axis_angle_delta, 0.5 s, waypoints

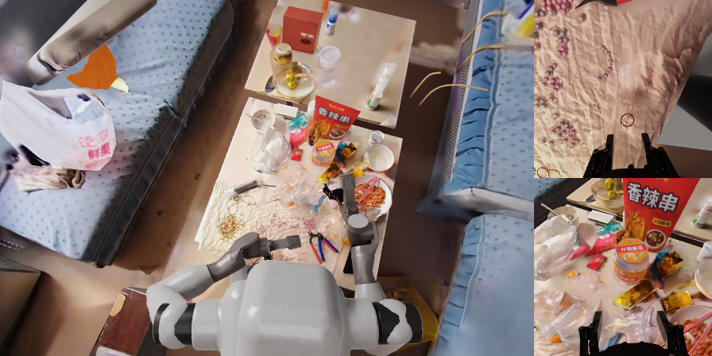R 463 -235 203, 80 12 -59, 15 -99 0, 70. L 220 32 68, 3 -18 -98, -98 -18 0, 36. Camera 61 29 1389, 34 1 -94, -1 -100 -1

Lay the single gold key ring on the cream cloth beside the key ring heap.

left position: 0.0 -0.4 -5.6; rotation: 0.98 0.17 -0.03 10.2; gripper: 3.5
